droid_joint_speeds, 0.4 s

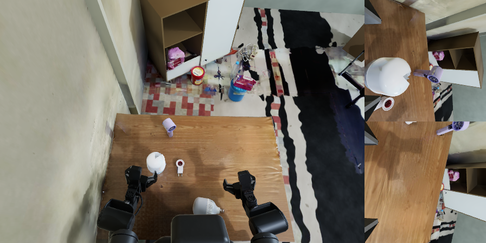R joints 20 -15 -7 -163 -24 89 -7, 335 -218 186, 74 10 -67, 22 -97 9, 107. L joints 21 13 10 -161 24 79 5, 359 224 202, 81 -12 -57, -16 -99 -2, 107. Camera 74 48 1305, 44 0 -90, 2 -100 1

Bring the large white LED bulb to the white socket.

[-0.62, -0.86, 0.35, 0.72, -2.79, -0.14, -2.46, 0.00, 0.00, 0.00, 0.00, 0.00, 0.00, 0.00, 0.00, 0.00]
